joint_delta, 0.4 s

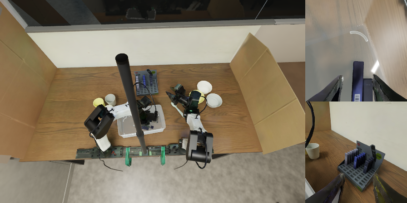R joints -9 67 27 30 -55 -15, 334 -168 234, 70 71 -10, 72 -69 11, 39. L joints -46 100 59 -37 28 53, 177 -36 50, -21 -44 -87, -97 21 13, 42. Camera -166 -43 1007, 48 -2 -88, -4 -100 0

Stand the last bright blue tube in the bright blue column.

R500500500500500500501 L491510465578504489499
